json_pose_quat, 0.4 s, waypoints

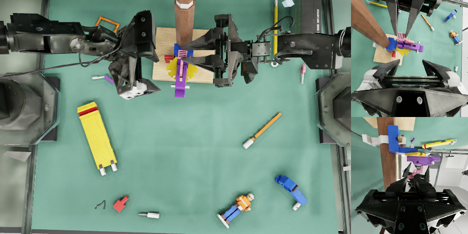R 94 1 195, 4 96 -27, -100 3 -5, 20. L 60 73 167, -5 -62 -78, -99 -8 13, 73. Camera -154 8 795, 17 3 -98, 1 -100 -3
{"right": {"position": [0.094, 0.001, 0.195], "rotation": [0.447, -0.564, 0.562, 0.408], "gripper": 0.020}, "left": {"position": [0.060, 0.073, 0.167], "rotation": [0.266, 0.709, -0.622, 0.199], "gripper": 0.073}}

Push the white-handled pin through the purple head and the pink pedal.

{"right": {"position": [0.092, 0.002, 0.188], "rotation": [0.442, -0.569, 0.562, 0.407], "gripper": 0.007}, "left": {"position": [0.060, 0.073, 0.166], "rotation": [0.265, 0.709, -0.622, 0.200], "gripper": 0.074}}
